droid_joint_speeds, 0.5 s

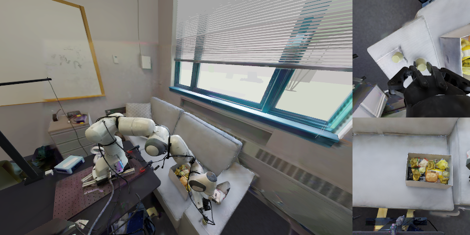R joints -51 81 -2 -67 5 150 -27, 405 -549 120, 0 0 -100, 50 87 0, 38. Camera -73 -677 1075, 62 64 -45, 74 -67 6

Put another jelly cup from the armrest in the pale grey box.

[0.21, -0.47, 0.07, -0.82, -0.15, 0.35, -0.11, 0.84]
